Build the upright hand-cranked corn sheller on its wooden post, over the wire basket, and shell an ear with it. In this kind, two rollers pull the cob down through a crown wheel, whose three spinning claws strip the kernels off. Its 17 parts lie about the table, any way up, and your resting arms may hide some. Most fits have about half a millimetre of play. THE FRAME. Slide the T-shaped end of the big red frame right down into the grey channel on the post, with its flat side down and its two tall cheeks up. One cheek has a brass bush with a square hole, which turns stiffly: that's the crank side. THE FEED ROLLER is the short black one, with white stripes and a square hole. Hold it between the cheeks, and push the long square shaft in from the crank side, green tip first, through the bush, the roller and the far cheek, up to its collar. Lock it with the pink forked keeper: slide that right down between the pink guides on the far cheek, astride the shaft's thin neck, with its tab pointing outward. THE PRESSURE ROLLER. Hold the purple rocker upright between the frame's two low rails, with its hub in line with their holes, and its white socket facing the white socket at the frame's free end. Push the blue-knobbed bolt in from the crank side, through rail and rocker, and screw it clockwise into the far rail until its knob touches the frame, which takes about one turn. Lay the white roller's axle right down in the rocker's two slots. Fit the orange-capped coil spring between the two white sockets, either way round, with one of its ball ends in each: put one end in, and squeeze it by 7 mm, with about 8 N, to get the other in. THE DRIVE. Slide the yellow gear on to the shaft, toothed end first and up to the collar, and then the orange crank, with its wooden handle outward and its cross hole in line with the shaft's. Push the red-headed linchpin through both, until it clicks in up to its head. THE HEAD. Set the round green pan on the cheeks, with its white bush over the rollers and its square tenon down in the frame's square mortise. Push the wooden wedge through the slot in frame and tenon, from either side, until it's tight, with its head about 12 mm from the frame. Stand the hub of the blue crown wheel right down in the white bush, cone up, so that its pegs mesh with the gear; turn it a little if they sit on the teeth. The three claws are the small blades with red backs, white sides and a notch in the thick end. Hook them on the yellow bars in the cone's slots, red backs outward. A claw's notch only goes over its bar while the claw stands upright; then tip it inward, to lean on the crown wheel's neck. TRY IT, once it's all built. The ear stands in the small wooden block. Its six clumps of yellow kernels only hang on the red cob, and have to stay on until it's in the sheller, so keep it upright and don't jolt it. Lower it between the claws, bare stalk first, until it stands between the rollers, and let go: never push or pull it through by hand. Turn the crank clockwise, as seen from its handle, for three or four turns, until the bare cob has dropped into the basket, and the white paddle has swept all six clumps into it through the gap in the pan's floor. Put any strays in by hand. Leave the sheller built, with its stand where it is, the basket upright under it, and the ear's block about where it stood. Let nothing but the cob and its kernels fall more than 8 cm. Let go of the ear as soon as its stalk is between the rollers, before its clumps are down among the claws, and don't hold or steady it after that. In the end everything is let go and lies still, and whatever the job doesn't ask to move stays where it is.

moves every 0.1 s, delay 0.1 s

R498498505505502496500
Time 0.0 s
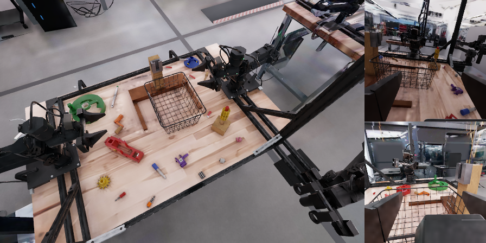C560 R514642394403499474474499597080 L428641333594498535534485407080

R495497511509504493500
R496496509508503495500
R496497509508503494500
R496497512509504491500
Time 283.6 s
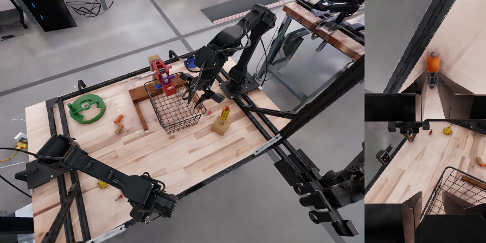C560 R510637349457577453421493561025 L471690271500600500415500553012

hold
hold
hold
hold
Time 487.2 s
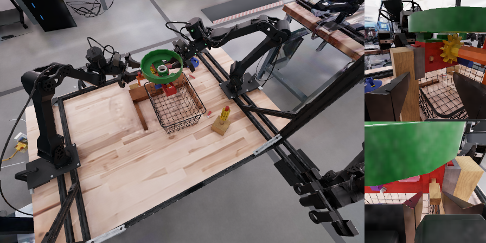C560 R484641409417539459456499590024 L455643404600497493493501400057

hold
hold
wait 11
R506499502500500500522
R510497504500500500522
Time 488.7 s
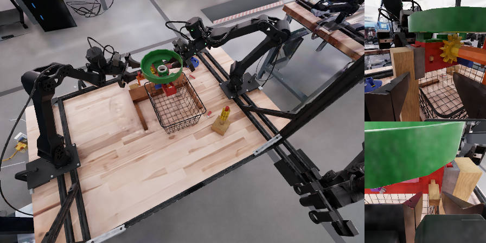C560 R484641409417539460456499590027 L455643404600497493493501400057

R512496505500500500514
R510496505
R509496505
R508497504
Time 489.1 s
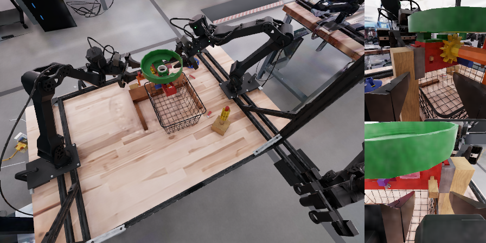C560 R488639411417539460456499590045 L455643404600497493493501400057

R506497503
R506497502
R506497502
R506497503
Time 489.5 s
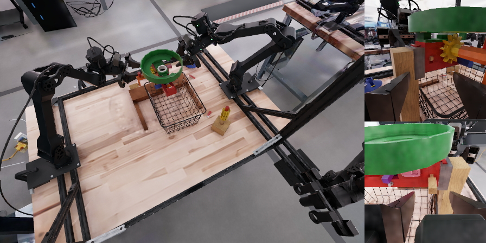C560 R491638412417538460456499590045 L455643404600497493493501400057

R505497502
R504498502
R504498502
R504498502
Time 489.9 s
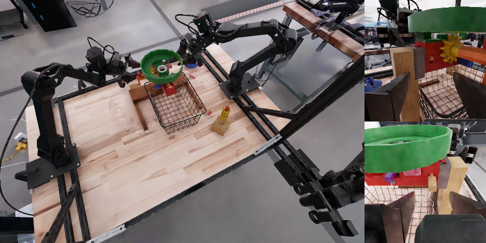C560 R493637413417538460456499590045 L455643404600497493493501400057

R504498502
R504498501
R504498502
R504497502
